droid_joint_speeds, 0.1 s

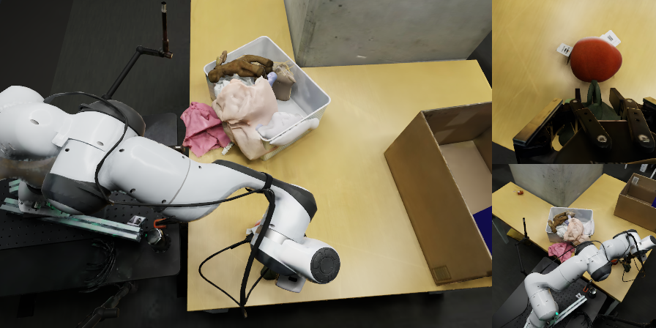R joints -26 56 3 -70 12 110 37, 640 -224 64, -15 33 -93, 92 39 -1, 46. Camera 524 -421 1017, 4 44 -89, 100 -8 1

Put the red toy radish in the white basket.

[-0.01, 0.14, 0.01, 0.06, 0.00, 0.08, -0.02, 0.48]
